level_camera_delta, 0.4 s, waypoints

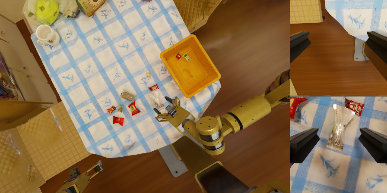R 82 846 2, -36 87 34, 70 1 71, 70. L -250 771 -289, 2 100 2, 88 -3 47, 91. Camera 908, 0 100 5, 100 0 0

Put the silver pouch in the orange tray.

R486542521500500500501 L500500500500500500500
